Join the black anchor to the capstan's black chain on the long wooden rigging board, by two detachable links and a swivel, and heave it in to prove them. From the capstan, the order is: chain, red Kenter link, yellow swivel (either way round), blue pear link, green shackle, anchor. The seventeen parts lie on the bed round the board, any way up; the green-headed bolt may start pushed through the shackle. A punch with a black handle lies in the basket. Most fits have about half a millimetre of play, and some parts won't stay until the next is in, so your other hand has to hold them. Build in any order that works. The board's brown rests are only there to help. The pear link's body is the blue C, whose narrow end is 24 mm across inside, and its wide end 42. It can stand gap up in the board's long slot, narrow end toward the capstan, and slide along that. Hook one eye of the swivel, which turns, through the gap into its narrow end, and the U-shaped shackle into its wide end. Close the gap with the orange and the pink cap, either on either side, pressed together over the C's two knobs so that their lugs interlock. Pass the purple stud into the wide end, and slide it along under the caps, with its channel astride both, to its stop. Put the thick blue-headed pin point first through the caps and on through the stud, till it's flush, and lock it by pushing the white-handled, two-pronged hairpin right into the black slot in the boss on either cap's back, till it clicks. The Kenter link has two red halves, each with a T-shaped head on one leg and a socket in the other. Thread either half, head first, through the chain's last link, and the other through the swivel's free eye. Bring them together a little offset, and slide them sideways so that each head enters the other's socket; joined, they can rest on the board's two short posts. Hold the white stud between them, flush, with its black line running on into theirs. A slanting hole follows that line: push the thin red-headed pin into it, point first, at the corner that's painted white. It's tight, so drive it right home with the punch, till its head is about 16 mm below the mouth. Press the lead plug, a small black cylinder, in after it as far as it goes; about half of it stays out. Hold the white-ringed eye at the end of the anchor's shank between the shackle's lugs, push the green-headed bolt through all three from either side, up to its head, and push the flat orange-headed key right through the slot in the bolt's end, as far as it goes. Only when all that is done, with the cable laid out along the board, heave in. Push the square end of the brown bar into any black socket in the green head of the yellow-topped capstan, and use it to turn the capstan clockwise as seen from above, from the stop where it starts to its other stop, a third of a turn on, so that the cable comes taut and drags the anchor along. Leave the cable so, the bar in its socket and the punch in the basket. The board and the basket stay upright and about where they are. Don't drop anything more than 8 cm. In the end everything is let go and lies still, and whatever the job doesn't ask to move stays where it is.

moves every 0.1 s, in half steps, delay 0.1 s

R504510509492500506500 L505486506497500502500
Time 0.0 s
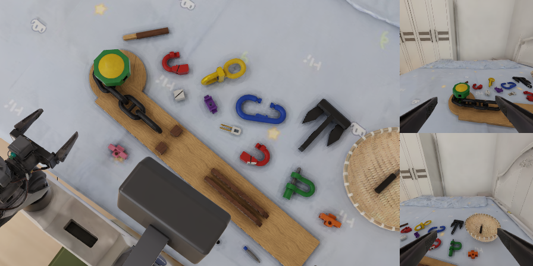C579 R564711221546534582587501451095 L421739304554530579583499444094

R510520517485500511500 L511470515492500506500
R518536529475500516500 L521452529487500509495
R518548539467498522500 L528448539484500512495
R515564551456494527500 L545446559479500515493
R503578562450488534500 L556448573477502519495
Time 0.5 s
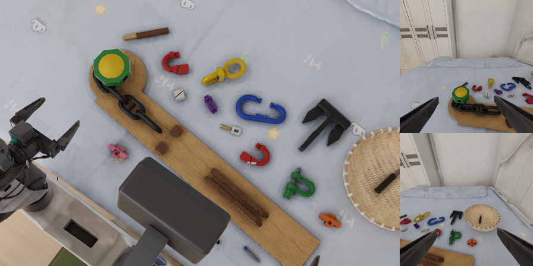C579 R566719228538557572587503452095 L426727310552540575582499443088

R496590562444488531500 L582462579478514524493
R491596559441488528500 L603476576480528527495
R481586551447486522500 L618498570480534527492
R481578541453488517500 L621512568483534525494
R481560531465490510500 L626532554483538525492
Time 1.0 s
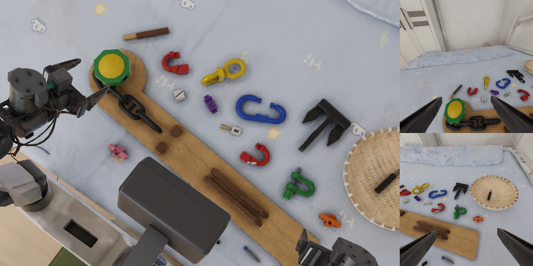C579 R564738239517589542591502459095 L450719328557559557567506426077

R485548523472492506500 L624542548485534523495
R489528513485494503500 L626554537487534522492
R496510508 L626562530487534519494
L623574519487532519492
L620582512489532518495
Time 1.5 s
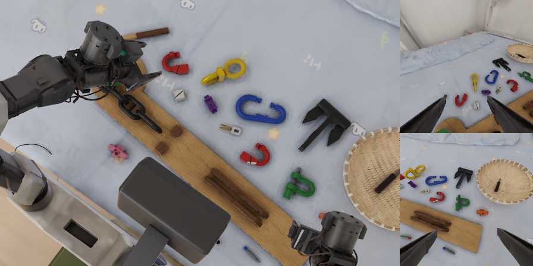C579 R562745242513594532592500462095 L480729336560572534542509409065

L616592497490532517492
L612596490490532517494
L603602479490532517493
L601606476491530514495
L592610463491530514493
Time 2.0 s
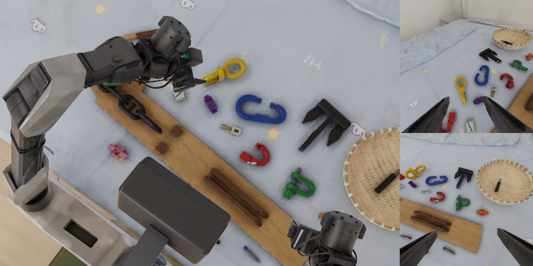C579 R562745242513594532593500462095 L506749334558580513514506401054

L587612456492530513495
L575610450494528512493
L567608449494526512495
L552594449493522510494
L544582455494518509500
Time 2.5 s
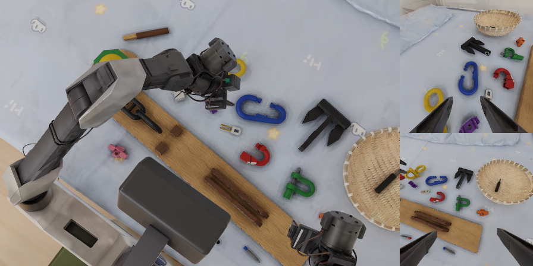C579 R562745242513594532593500462095 L524772323553585496490502400044

L528562464498514507500
L522548472498510504500
L511528485498506504500
L505510494
L503502498
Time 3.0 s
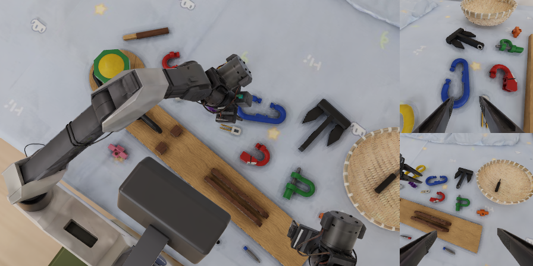C579 R562745242513594532593500462095 L528781318549587491483499402042

hold
hold
hold
hold
hold
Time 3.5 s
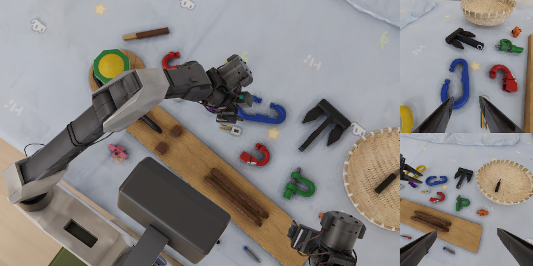C579 R562745242513594532593500462095 L528781318549587491482499402042

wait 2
L506512501500498500500
L512524499
L516538498
L518546497500498500500
L518548497
L516548495501496502500
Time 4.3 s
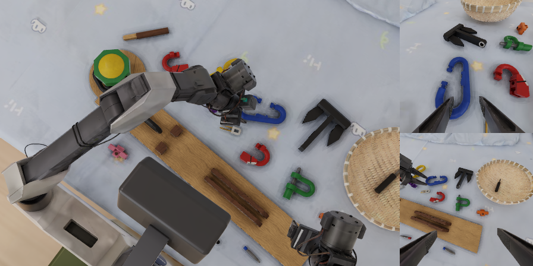C579 R562745242513594532593500462095 L532789317549587491483499401042

L518542497
L516536495
L509522499
L503510500
L501500502500500500460
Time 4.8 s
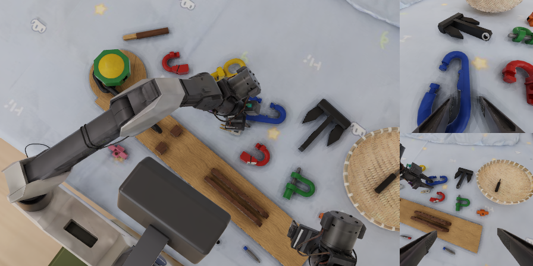C579 R562745242513594532593500462095 L534796316548587492484499401042

L501498502499500498460
L501500502500500500474
L500502503500498500485
L501500502500500500485
L500500500500500500485
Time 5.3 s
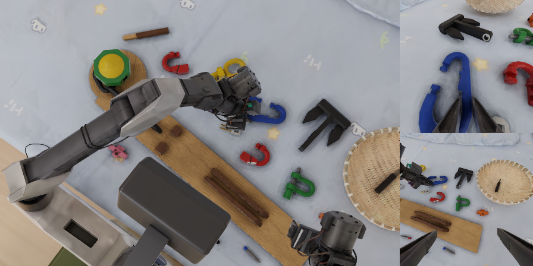C579 R562745242513594532593500462095 L535795317549587492484500401016

L500488500
L500474500
L501460502
L505448504
L508446504
L507452502
L506468501
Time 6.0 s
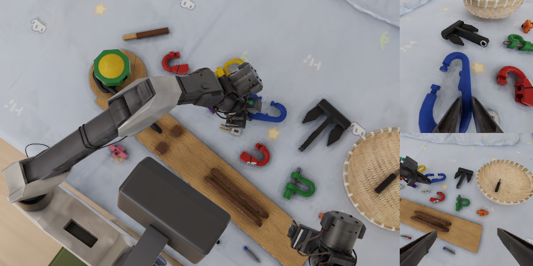C579 R562745242513594532593500462095 L534788317548587491484499401016

L504482502
L504490502
L504490502
L501490502
L504492502
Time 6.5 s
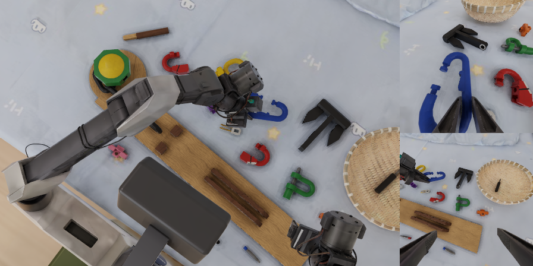C579 R562745242513594532593500462095 L534786317548587491484499401016

L503494500
hold
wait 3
R498498504500508507500 L498494494506506498490
R493498508502514513500 L496490488512514496490
R491498514504520522494 L492480479518522494490
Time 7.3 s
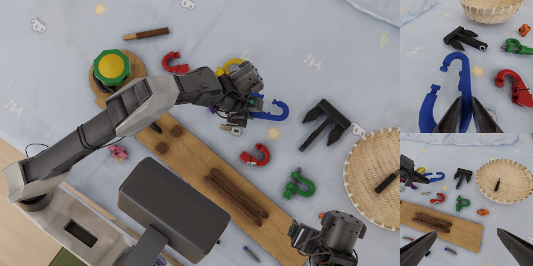C579 R561744243511594533590504457095 L535785316549587493480504402016

R490498517503526528494 L491474474524524495490
R488496524500536534491 L489464468530530493490
R486496528499540540493 L490458463533536491490
R484496532497544544490 L485452456539540492490
R482496533494548546493 L486448453543542491490
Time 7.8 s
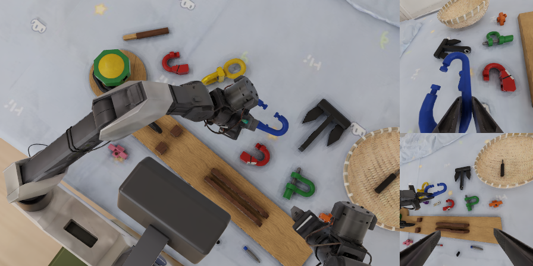C579 R556741250487593535560535428079 L532777308554584505451537421016

R480496534493546548490 L487444448543544491490
R483498535490546547493 L485444449546544491490
R485498533485546548490 L484446447547542493490
R483496535484544549493 L483446446547540493490
R483498535481544549490 L483444443547540493490
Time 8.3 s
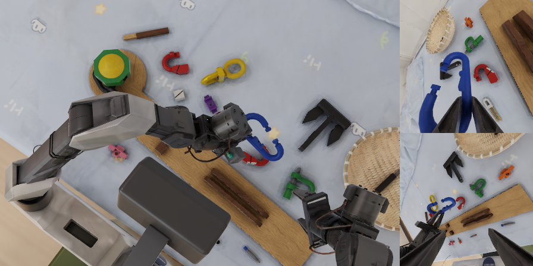C579 R551739258464586537511543410065 L529765297562577516432563463016

R482498533479544550493 L482444444548538495490
R482498533477542549490 L484448447546534496490
R482498533474540549493 L485452449542530497490
R483498535472538550490 L488460457535524497490
R485500533471536548493 L490466463529522499490
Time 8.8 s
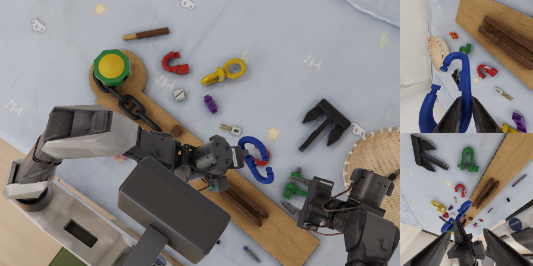C579 R544736267440570538456511411047 L525752285571565527430570515016

R484500532471532546491 L492476471523516501490
R484500529471530546494 L492480476519512499490
R486500525476524538493 L495490486509506499490
R489500523478518531495 L496498495
R493498518483514525500
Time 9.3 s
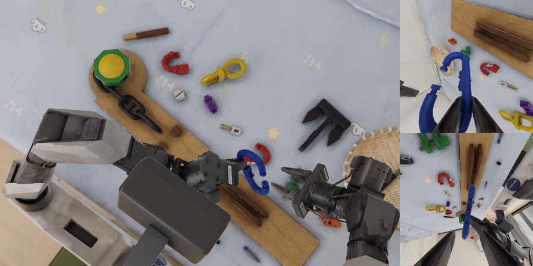C579 R541734273428557540440476424036 L524749281573562528432568527016

R493502515487510519500
R496502508493506510500
R500502503
hold
hold
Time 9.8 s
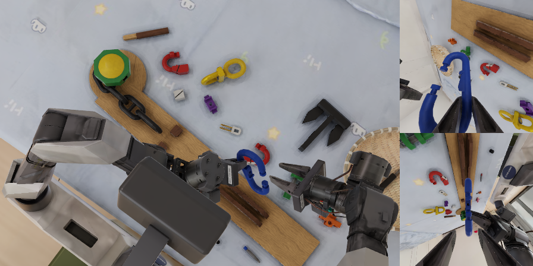C579 R540735274425553540438466429036 L524749281573562528432568527016

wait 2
R490506503
R478514504
R471516504
R475512503
R482510503
R488508501
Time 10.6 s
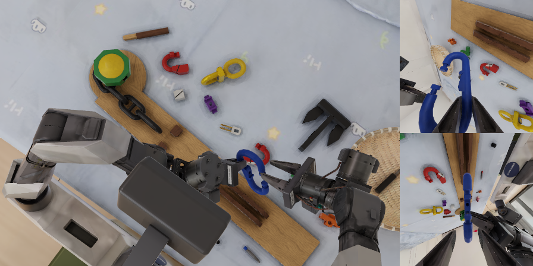C579 R535738276424552540439466429036 L524749281573562528432568527016

R491506501
R490508503
R488510504
R488510504
R491508501
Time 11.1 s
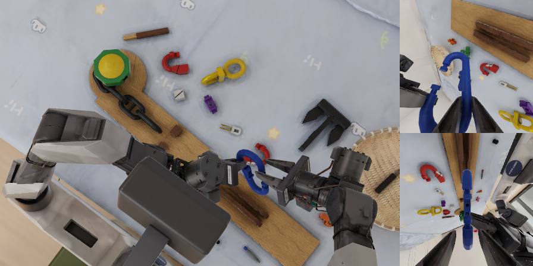C579 R532739278424552540439466429036 L524749281573562528432568527016

R494506499
R497504500
hold
hold
hold
R499502498497500500464
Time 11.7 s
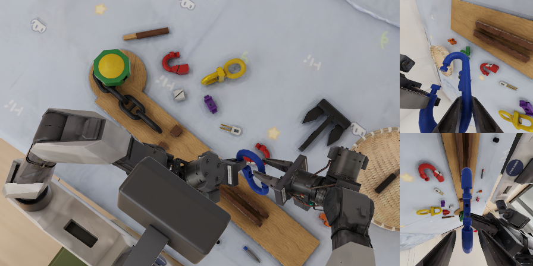C579 R532740278424552540439466429036 L524749281573562528432568527016

R499502498497500500464
R500500500499500498480
R500500500499500498485
R500500500499500498485
R500500500500500500485
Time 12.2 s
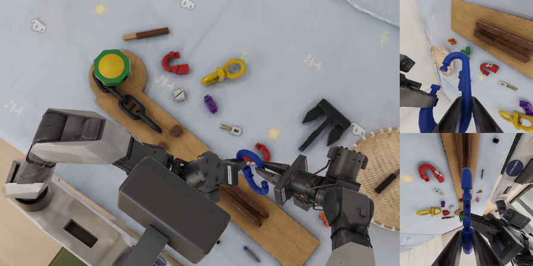C579 R532740278425553540439466429016 L524749281573562528432568527016

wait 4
L500500500500500500514
L500500500500500500514
L500500500500500500511
hold
hold
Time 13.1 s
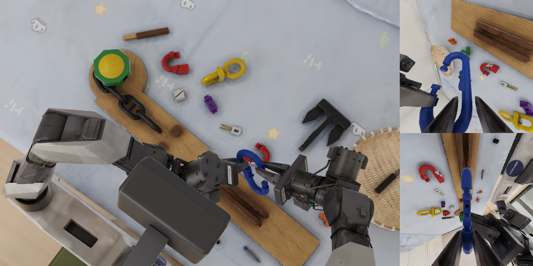C579 R532740278425553540438466429016 L524749281573562528432568527028

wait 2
L489492495
L479484491
L467472485
L460466482
L464468484
L469472488
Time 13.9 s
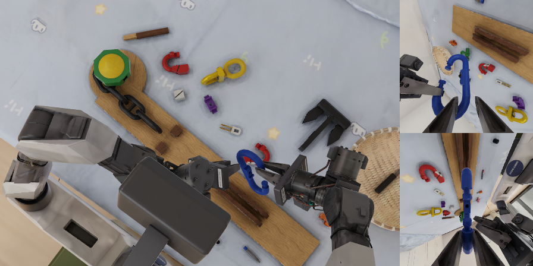C579 R532740278425553540438466429016 L517743278573562529432568527028

L482486493
L492496496
L496502498
L497502500
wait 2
R500504497504494492490 L488504507494494502500
R501506494509488486490 L479506515488486501500
